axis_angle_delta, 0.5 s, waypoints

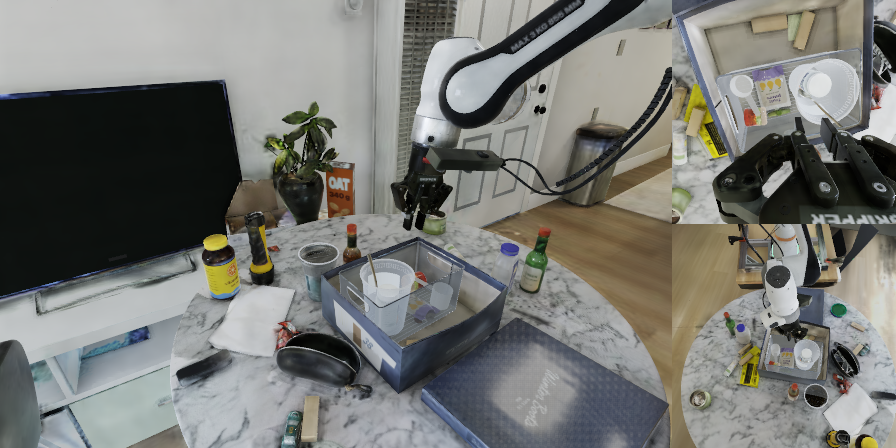R 625 19 245, 6 15 -99, 38 91 16, 26. Camera 252 595 587, 65 -61 -45, -69 -72 -2

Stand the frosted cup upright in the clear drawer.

position: -0.8 -0.4 1.5; rotation: -0.21 0.92 0.32 0.7; gripper: 2.6
